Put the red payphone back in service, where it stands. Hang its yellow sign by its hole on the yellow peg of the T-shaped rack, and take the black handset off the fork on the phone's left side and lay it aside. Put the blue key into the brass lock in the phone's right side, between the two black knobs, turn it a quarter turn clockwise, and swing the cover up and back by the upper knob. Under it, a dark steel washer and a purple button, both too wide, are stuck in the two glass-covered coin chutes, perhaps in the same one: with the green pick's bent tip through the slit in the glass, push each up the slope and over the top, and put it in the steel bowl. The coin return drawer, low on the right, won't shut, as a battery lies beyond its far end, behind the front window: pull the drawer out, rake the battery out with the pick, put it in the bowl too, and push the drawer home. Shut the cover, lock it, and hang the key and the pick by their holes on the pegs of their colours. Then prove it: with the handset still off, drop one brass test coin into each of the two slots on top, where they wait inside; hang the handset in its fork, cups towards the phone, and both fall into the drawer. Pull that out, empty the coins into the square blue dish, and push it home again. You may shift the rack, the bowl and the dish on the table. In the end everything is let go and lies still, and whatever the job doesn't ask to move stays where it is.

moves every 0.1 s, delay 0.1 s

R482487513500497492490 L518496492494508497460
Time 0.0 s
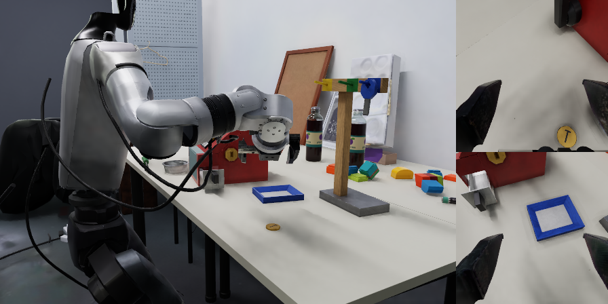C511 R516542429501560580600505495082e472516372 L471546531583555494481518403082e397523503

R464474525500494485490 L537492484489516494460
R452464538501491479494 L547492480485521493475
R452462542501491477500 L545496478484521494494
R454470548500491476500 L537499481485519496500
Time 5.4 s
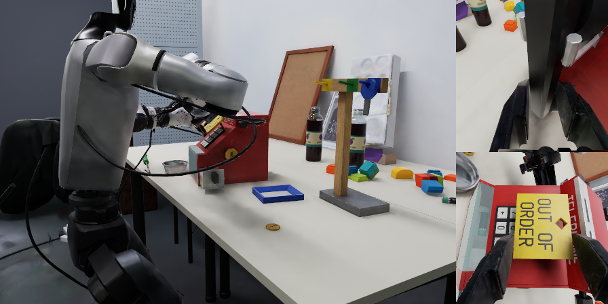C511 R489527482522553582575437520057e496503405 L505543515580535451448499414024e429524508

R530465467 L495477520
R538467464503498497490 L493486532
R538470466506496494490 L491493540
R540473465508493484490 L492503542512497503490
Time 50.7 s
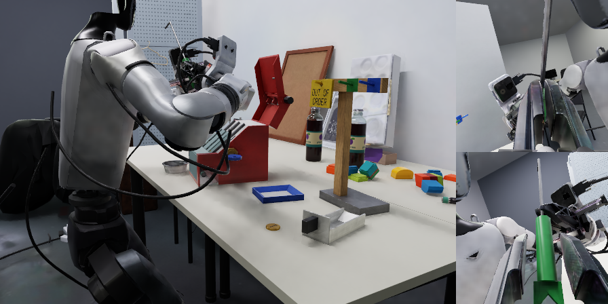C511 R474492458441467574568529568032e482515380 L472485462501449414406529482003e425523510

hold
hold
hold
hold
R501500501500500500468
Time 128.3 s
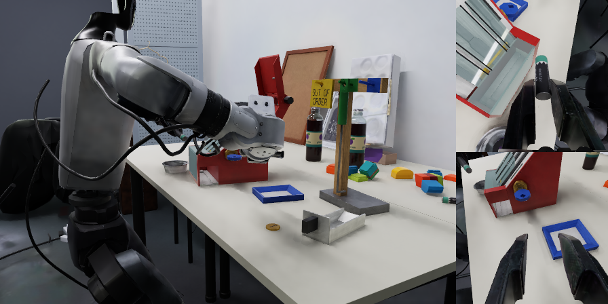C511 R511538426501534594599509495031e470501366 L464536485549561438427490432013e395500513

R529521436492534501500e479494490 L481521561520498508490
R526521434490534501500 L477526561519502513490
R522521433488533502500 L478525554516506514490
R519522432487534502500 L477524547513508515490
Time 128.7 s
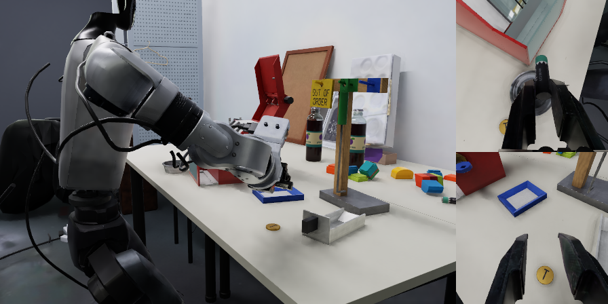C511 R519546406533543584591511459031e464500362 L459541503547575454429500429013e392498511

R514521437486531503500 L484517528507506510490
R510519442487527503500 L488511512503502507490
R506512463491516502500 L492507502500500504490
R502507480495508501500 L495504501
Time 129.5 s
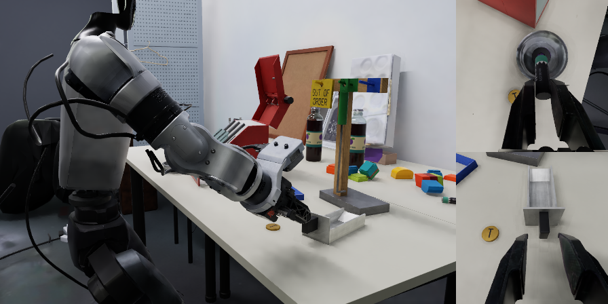C511 R525554383562556555565502424031e460496361 L454547514534585460424499435013e395495513

R497503495
R499502496
R498502498
hold
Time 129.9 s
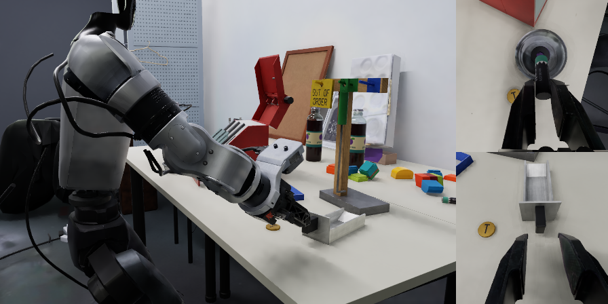C511 R524555381563557553564502423031e459496361 L454547514533585460424499435013e395495513

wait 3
R504504505 L506505491
R508507509 L510509483
R508509509499499500500 L509512480
R504512504 L504515484
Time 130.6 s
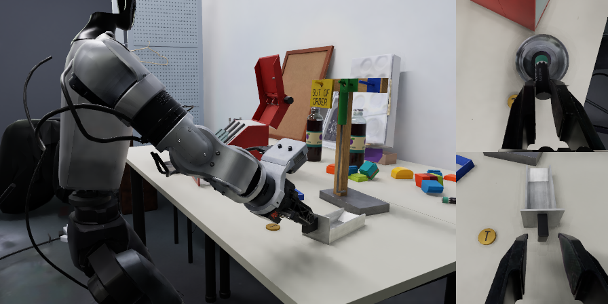C511 R526555384562556554564502424031e461498361 L456549512533586460424500435013e396495514

R503510503 L502516490
R503508503 L501516493
R502506503499499501500 L500515494
R502505503 L500513495
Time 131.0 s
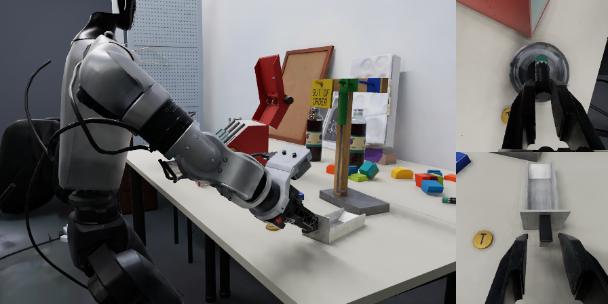C511 R528558385562557554565502424031e462501362 L457552509533585460424499435013e398496514

R502504502 L499509497
R502504502 L499505498
R503505503 L500502499
R504506505 L500502499
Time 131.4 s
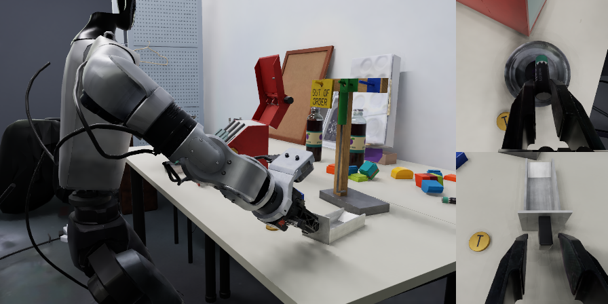C511 R529559386561558554565502424031e463502363 L457555508532586460424498435013e398498514

R503505503
R501503501 L500501498
R501502501
hold
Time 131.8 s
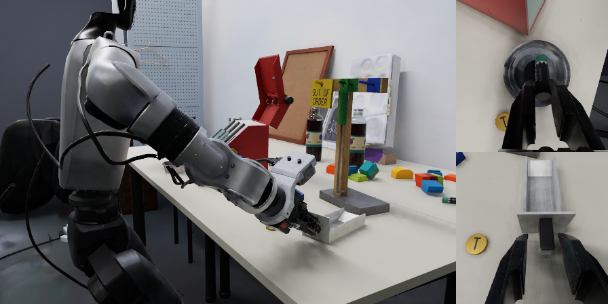C511 R530561387561558554565502424031e463504363 L457556508532586460424498435013e398498514

hold
hold
hold
hold
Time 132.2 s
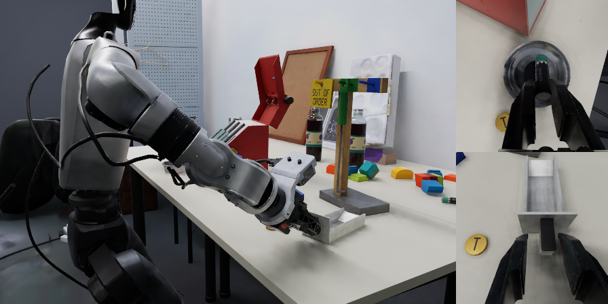C511 R530561387561558554565502424031e463504363 L457556508532585459424498435013e398499514

hold
hold
R500500500500500500469 L500500500500501500515
R500499500500500500469 L500500500500501500515
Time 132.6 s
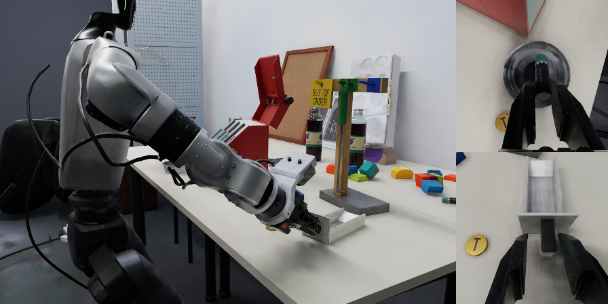C511 R530561387561558554565502424024e464504363 L457556508532585459424498435015e398499514

R500499500500500500483 L500500500499500500511
R500500500500500500489
R500500499500500500489
R500500499500500500489
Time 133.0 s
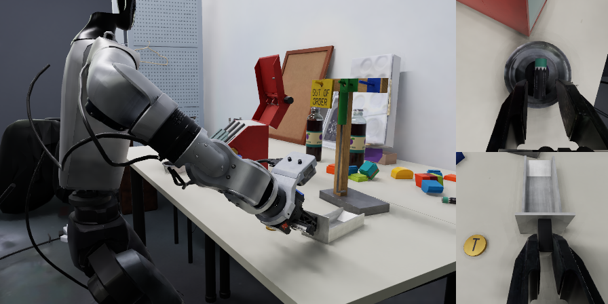C511 R530561387561558554565502424012e463504363 L457556508533585459424498435027e398498514

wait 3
R493487506500495500490 L498486503
R486474513500490500490 L496472506
R474474528501481499490 L498475505
R471475542504475497490 L506483502501501496500
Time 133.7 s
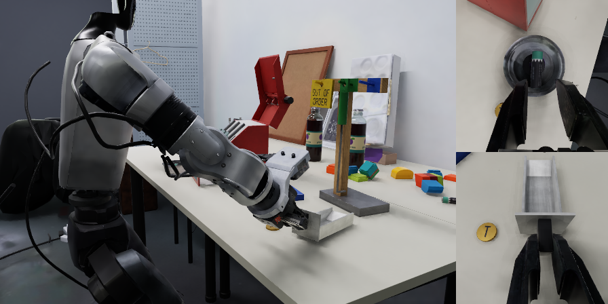C511 R526559386556562554569501427012e463499362 L455553509531586459425496434027e397495514

R466481546504471497490 L505493500501501497500
R462485545503470497490 L502497500
R461489545503471498490
R461492545502473498490
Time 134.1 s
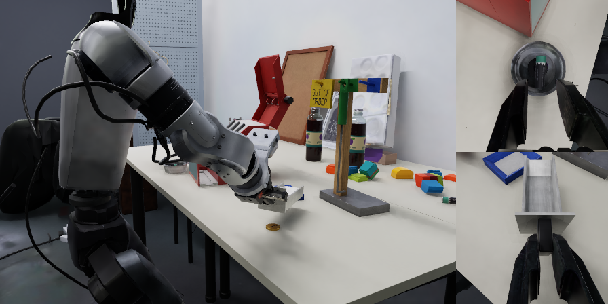C511 R515553399537560571588502452012e463492362 L456549510533585460424499434027e397494514

R461497546501475499490
R459502545501477499490
R461508543500481500490
R463512541500484501490
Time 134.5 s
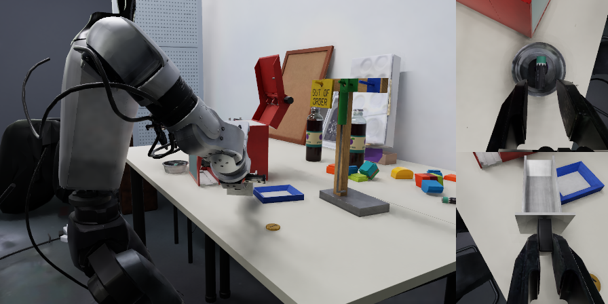C511 R500551418512558580599501485012e465492363 L457549510534585460424499435027e397494514

R467514537500487502490
R469516533499490502490
R479512519499494502490
R487506508499496502490
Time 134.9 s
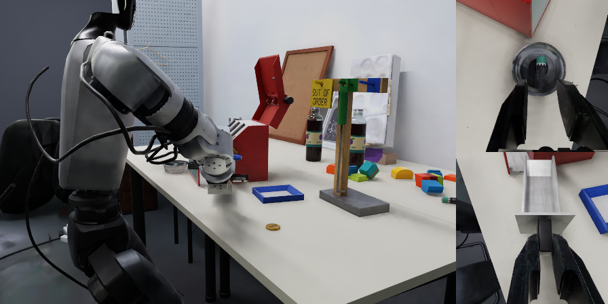C511 R492555430501558582600501498012e466499363 L457549510533585460424499435027e397494514

R494501502
R496498504
R496498504
R496498504
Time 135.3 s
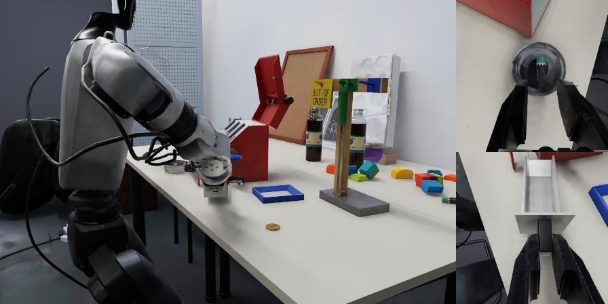C511 R490557431498559580600502500012e466500363 L457549510533585460424499435027e397494514

R497498503
R499498502
R499498502
hold
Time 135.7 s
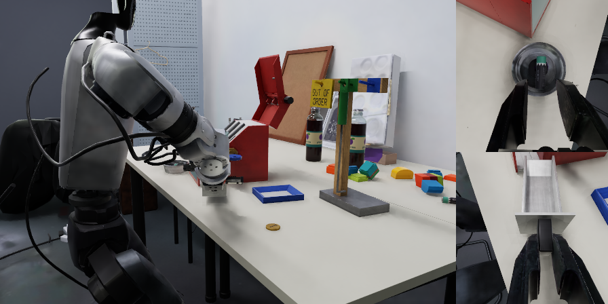C511 R489556431498559581600502501012e466500363 L457549510533585460424499435027e397494514

hold
hold
hold
R499501503
R498502505
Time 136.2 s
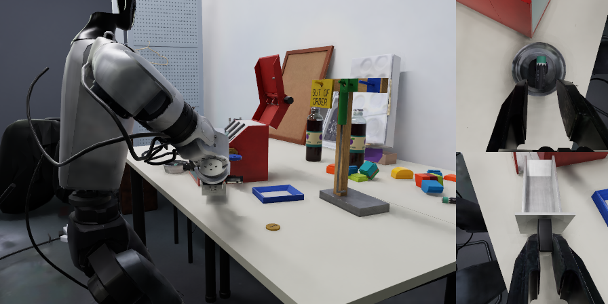C511 R489556432497558581600502502012e466501364 L457549510533585460424499435027e397494514

R497503507
R496504506500500500490
R496504506
R496504506499499499490
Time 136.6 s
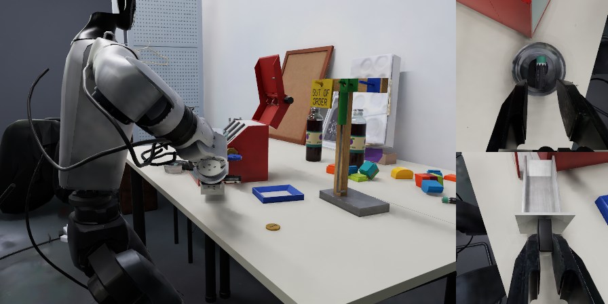C511 R488556435497557582600502502012e466502364 L457549510533585460424499435027e397494514

R498503504
R498502501
R496502499
R494501498
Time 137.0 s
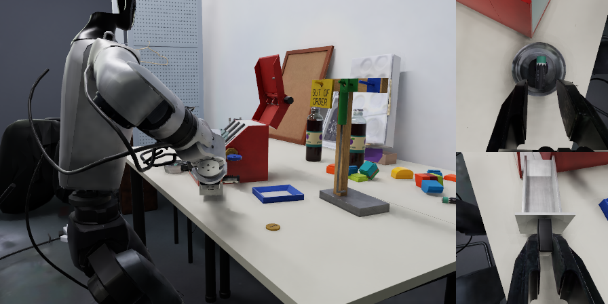C511 R487557436497558581600501503012e466504364 L457549510533585460424499435027e397494514

R493501497500499501490
R493501498
R498500500500496500490
R502501500499494500490
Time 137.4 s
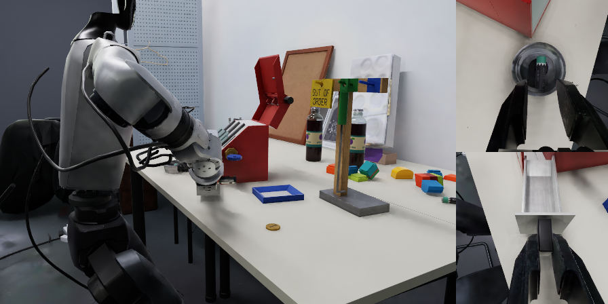C511 R486557436497558582600501503012e466503364 L457549510533585460424499435027e397494514

R503502500499494500490
R502503500499494501490
R503503501499494501490
R502503500499494502490
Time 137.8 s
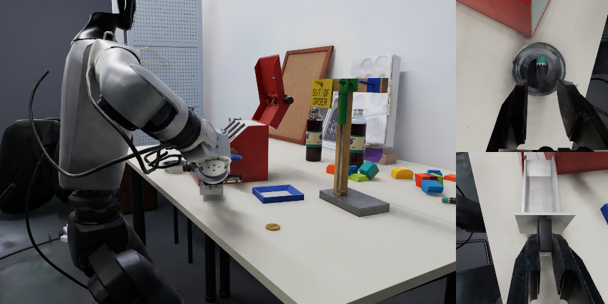C511 R488557436492558581599499510012e467505365 L457549510533585460424499435027e397494514

R502503501499494502490
R503503501499494502490
R502503501499495501490
R501503502499496501490
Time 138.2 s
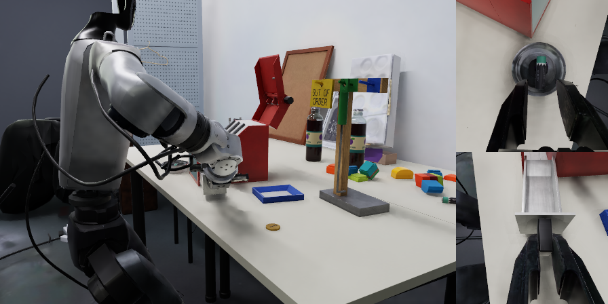C511 R490557437486557581599500517012e470507367 L457549510533585460424499435027e397494514

R501503503499496501490
R500503503499497502490
R500503504499497502490
R500503505499496501490
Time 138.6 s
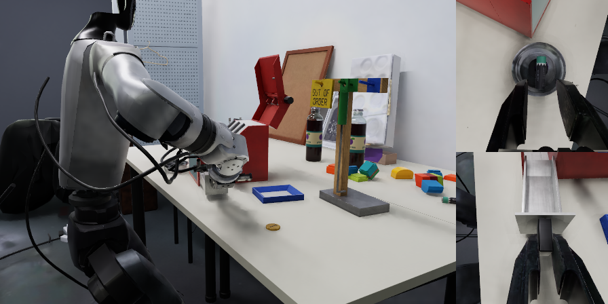C511 R491558439483558580598500521012e471509368 L457549510533585460424499435027e397494514

R501502504499497501490
R501502503499497501490
R501503504499497501490
R501503504499497501490
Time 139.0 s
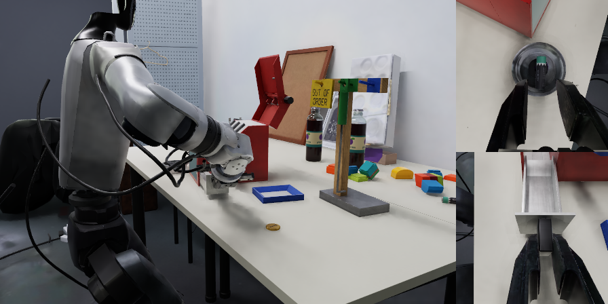C511 R491558441480558579597500524012e473511370 L457549510533585460424499435027e397494514

R500502505
R499502506
R499502505
R499501503
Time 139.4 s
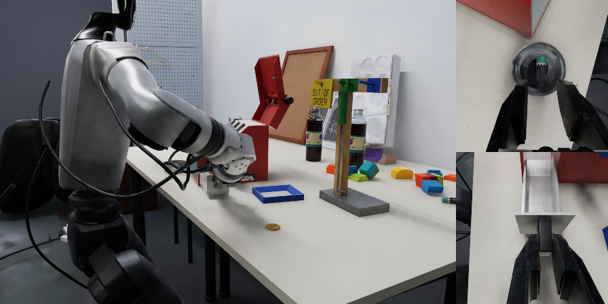C511 R492559443478558578596501526012e474512372 L457549510533585460424499435027e397494514

hold
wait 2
R496500514
R492500526
R490500533
